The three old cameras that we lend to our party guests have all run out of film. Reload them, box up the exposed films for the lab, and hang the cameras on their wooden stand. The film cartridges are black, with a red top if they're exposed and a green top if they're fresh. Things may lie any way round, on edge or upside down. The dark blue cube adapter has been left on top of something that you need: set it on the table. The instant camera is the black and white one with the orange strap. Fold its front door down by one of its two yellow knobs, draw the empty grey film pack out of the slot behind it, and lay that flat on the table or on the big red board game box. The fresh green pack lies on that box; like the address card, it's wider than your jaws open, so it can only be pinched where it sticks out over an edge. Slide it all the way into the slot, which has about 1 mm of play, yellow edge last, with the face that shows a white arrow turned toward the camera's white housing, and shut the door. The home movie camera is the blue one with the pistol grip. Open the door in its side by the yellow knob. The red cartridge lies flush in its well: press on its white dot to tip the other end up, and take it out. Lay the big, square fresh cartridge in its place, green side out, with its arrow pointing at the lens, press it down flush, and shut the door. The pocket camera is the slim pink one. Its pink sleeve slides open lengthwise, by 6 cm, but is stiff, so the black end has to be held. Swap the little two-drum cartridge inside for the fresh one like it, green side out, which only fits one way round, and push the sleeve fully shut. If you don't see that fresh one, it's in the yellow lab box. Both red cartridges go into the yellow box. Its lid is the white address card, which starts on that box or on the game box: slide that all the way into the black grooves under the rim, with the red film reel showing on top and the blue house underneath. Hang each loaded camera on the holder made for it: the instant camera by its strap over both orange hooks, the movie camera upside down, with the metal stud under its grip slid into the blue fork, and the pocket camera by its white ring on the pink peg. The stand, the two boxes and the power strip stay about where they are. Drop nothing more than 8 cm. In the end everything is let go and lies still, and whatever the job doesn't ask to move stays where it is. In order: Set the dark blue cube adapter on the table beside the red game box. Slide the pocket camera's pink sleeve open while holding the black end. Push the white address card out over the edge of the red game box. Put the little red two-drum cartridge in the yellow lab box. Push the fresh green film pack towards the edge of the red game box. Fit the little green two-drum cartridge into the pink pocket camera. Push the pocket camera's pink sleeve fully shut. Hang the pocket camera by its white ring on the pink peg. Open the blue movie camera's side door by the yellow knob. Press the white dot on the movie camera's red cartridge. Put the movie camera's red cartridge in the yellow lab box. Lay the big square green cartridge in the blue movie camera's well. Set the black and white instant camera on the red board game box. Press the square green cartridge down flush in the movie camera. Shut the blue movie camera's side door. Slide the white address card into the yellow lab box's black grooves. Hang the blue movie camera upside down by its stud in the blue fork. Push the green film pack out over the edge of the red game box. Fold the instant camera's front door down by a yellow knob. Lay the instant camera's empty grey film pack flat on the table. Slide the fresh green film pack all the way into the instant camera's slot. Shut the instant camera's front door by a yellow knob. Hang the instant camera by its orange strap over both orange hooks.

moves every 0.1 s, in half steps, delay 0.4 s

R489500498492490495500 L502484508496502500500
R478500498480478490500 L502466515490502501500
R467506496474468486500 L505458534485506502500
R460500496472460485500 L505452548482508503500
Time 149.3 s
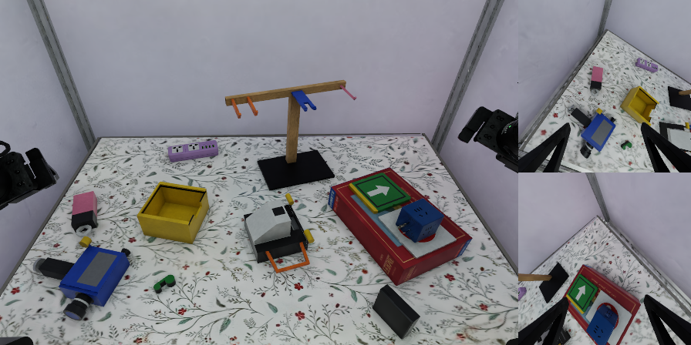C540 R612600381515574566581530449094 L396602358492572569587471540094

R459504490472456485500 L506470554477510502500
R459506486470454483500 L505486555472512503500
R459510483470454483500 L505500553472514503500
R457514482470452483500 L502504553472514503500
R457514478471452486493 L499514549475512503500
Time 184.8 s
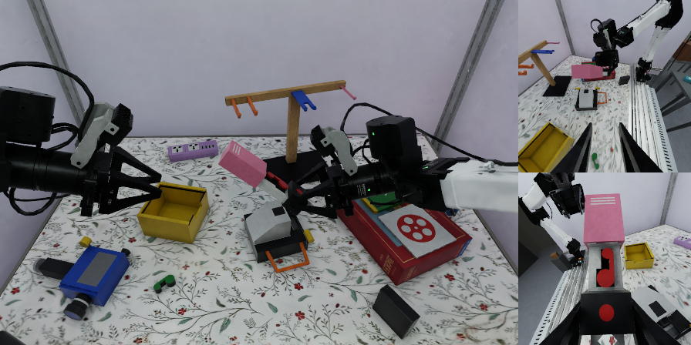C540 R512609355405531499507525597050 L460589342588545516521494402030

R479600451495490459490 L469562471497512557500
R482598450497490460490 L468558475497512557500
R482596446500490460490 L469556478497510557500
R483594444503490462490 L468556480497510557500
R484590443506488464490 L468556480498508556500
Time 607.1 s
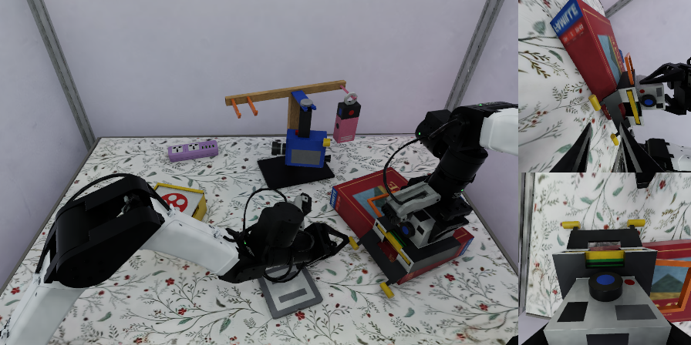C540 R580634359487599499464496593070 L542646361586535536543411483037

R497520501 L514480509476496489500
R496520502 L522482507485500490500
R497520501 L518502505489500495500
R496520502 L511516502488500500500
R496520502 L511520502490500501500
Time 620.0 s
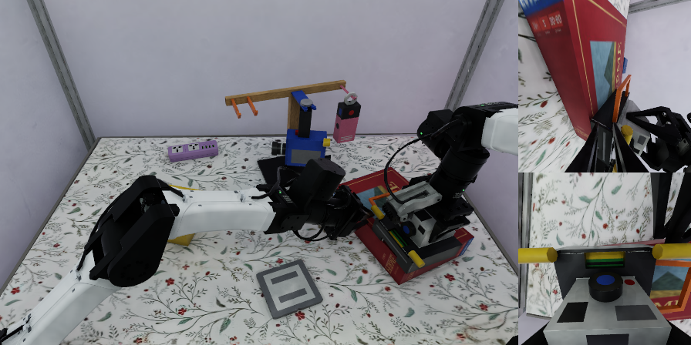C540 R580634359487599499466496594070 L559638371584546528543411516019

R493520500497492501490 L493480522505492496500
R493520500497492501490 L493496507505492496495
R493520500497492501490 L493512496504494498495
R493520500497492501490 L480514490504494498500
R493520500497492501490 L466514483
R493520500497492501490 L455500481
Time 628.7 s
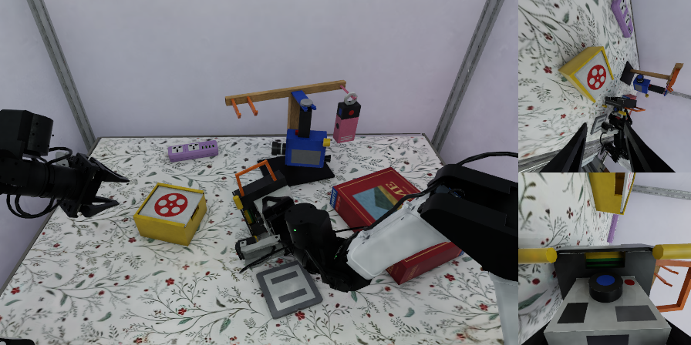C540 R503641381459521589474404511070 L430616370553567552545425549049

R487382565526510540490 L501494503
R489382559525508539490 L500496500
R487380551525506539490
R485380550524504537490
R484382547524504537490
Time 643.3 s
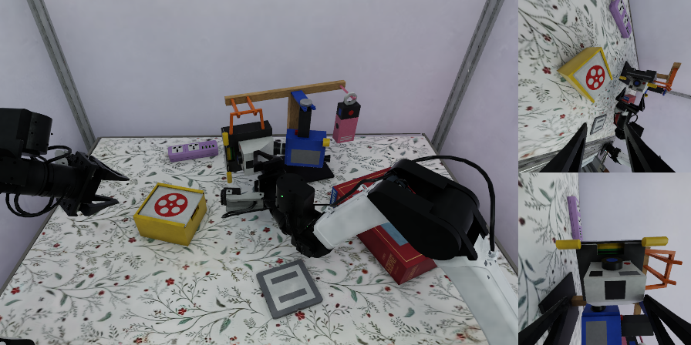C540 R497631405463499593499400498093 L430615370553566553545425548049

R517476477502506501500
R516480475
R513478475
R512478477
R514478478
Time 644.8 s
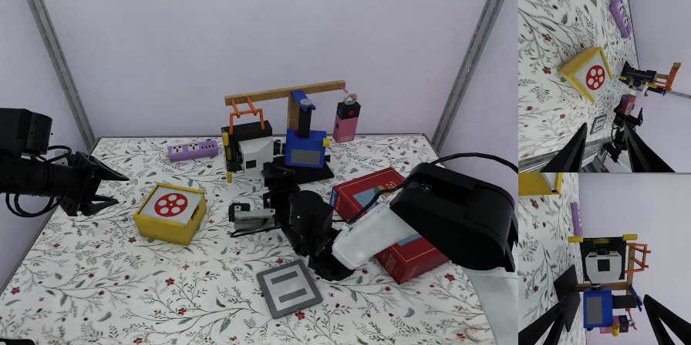C540 R503628392463498593500400498093 L430615370553566553545425548049

R500512500
R500514500
R499512502
R500508500
R499506502
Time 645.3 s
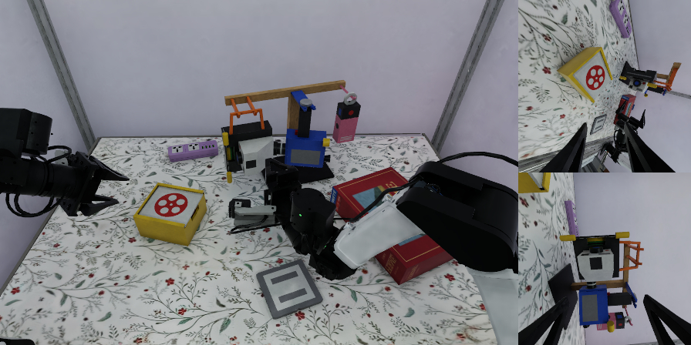C540 R503625391465496594502400497093 L430615370553566553545425548049

R500504500
hold
hold
hold
hold
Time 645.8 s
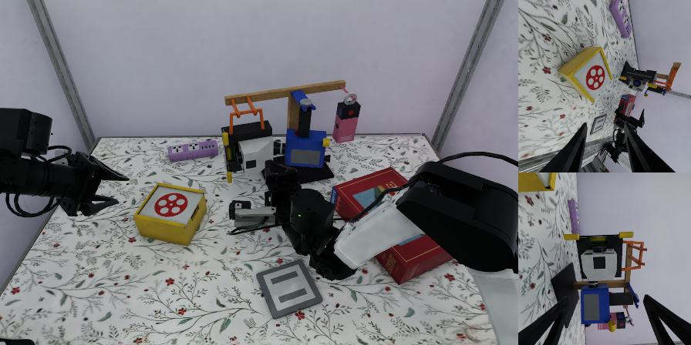C540 R503626391465498594500400498093 L430615370553566553545425548049

hold
hold
hold
hold
hold
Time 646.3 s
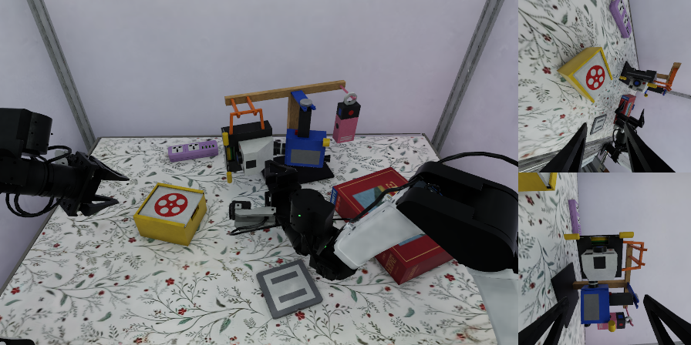C540 R503626391465498594500400497093 L430615370553566553545425548049

hold
hold
hold
hold
hold
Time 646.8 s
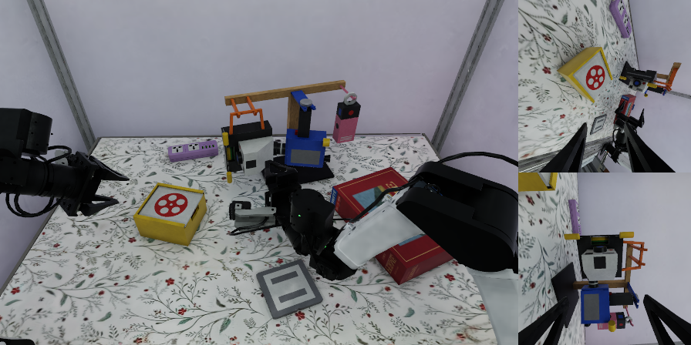C540 R503626391465498594500400497093 L430615370553566553545425548049

done
